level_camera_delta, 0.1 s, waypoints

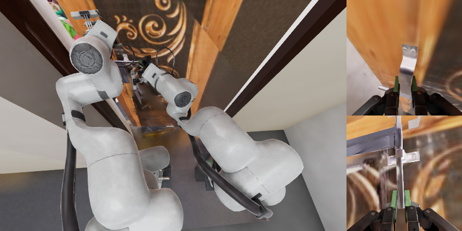R -136 552 539, -56 28 78, 0 -94 34, 16. L -289 450 538, -28 54 80, 95 1 33, 22. Camera 1610, 4 91 42, 100 -4 0

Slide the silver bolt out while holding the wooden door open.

R504501531500501499484 L497503542499500500478
